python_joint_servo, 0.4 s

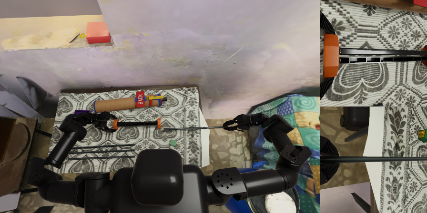R joints -70 -84 106 -71 -36 -35 65, 324 -446 51, 1 62 -78, 100 -1 1, 12. L joints -15 68 -29 -102 12 10 -67, 375 279 31, -1 -56 -83, -100 2 0, 68. Camera 72 -13 1153, 35 -1 -94, -4 -100 -1
right.servo_j([-1.216, -1.468, 1.845, -1.246, -0.636, -0.610, 1.128])
right.gripper.move(0.012)
left.servo_j([-0.253, 1.189, -0.510, -1.784, 0.211, 0.173, -1.175])
left.gripper.move(0.068)

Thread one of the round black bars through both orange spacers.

right.servo_j([-1.016, -1.234, 1.558, -0.899, -0.668, -0.669, 1.296])
right.gripper.move(0.000)
left.gripper.move(0.052)
